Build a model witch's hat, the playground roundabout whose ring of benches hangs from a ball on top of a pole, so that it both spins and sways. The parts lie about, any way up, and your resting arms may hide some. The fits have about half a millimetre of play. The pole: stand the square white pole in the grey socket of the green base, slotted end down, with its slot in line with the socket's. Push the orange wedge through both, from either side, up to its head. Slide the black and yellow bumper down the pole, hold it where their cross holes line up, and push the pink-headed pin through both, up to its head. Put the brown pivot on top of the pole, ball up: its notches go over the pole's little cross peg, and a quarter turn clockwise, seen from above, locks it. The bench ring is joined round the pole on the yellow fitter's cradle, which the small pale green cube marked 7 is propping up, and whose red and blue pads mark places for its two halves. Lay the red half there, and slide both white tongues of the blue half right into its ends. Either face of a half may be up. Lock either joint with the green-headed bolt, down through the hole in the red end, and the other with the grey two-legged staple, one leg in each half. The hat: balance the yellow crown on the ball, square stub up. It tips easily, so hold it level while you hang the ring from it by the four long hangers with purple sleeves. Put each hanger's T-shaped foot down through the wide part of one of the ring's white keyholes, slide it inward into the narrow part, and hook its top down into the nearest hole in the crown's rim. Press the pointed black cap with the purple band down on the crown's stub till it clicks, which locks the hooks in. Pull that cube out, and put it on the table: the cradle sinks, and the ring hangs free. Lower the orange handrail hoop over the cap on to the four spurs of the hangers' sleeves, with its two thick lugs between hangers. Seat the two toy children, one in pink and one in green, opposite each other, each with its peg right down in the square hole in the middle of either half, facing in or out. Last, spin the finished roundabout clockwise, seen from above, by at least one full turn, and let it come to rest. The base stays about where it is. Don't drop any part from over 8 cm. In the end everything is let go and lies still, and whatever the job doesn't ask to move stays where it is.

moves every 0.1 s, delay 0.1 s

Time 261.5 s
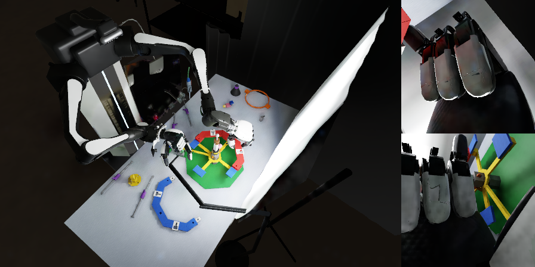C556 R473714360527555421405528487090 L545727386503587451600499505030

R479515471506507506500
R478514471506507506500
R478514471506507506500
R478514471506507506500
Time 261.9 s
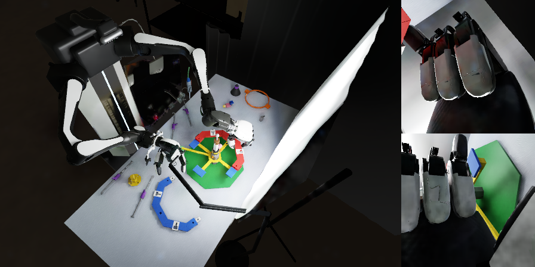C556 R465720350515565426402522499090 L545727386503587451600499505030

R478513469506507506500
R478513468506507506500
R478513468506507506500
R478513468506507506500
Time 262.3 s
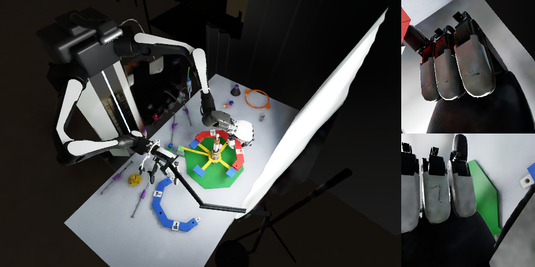C556 R457727340504573432401514510090 L545727386503587451600499505030

R478514468506507506500
R479512470505507505500
R486506478502505504500
R489505483502503503500
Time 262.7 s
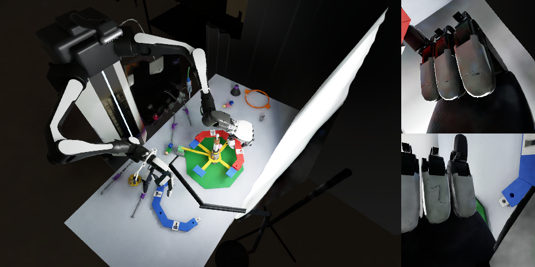C556 R449733331493579440402506519090 L545727386503587451600499505030

R490506485503503503500
R489506486503503503500
R490505487502503502500
R492504489502502502500
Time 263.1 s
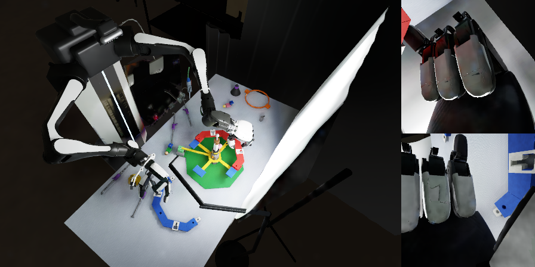C556 R446735326488582443403502523090 L545727386503587451600499505030

R493504491502502502500
R494503492
R495502492501502501500
R494503492
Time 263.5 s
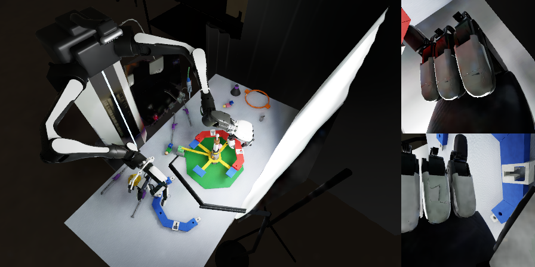C556 R444737324485583446403499525090 L545727386503587451600499505030

R495503493501502501500
R496501495
R499500498
hold
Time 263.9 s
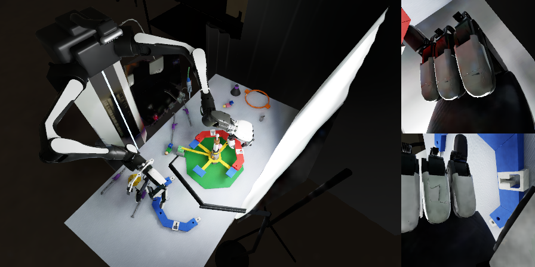C556 R442737322484583447404498527090 L545727386503587451600499505030

hold
R503504504501499500483
R506507508502498499483
R510510513503496498471
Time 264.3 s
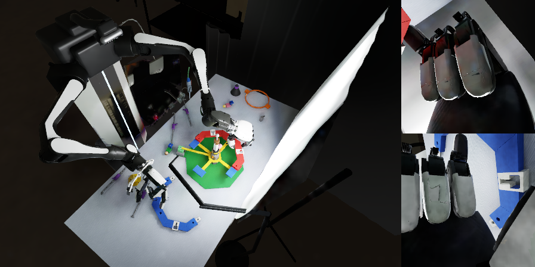C556 R443738322484584447404498527085 L545727386503587451600499505030

R513513517504495498477
R509511512503497500487
R506511509502498500487
R506511508502498499490
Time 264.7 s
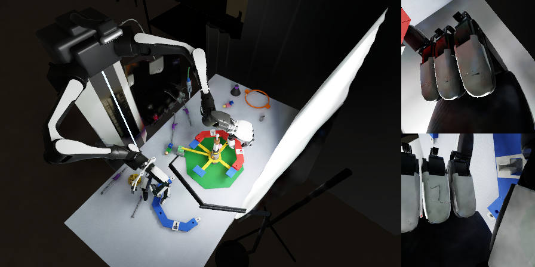C556 R446742326488586450403499523058 L545727386503587451600499505030

R505511507502498499493
R503511505501499500495
R501510503
R500510502
